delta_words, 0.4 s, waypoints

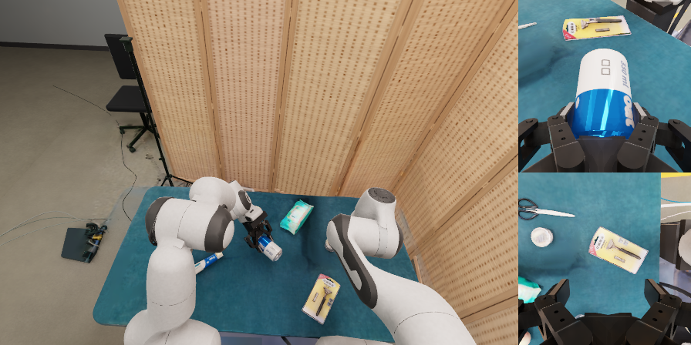R 338 842 408, -1 100 -3, -13 -3 -99, 85. L 66 1054 548, 52 71 -48, -68 0 -74, 62. Camera 1154, 3 73 69, 100 -4 0

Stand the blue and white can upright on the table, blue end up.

L up 2 tipnear 13 ccw 17 tipleft 11 close 40
